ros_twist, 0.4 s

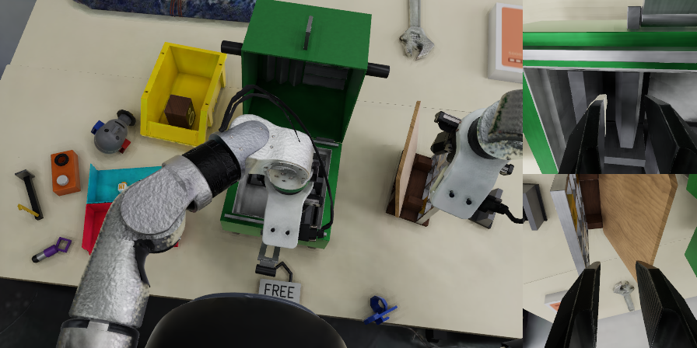R 356 -227 191, 31 2 -95, 30 95 12, 22. L 298 -25 66, -2 -9 -100, 9 99 -10, 25. Camera 81 -3 683, 40 4 -92, 11 -99 0

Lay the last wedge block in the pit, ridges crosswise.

right_twist: {linear: {x: 0.043, y: -0.043, z: 0.008}, angular: {x: 0.54, y: -0.23, z: -1.00}}
right_gripper: {position: 0.022}
left_twist: {linear: {x: 0.013, y: 0.036, z: 0.115}, angular: {x: 0.01, y: -0.04, z: -0.01}}
left_gripper: {position: 0.025}
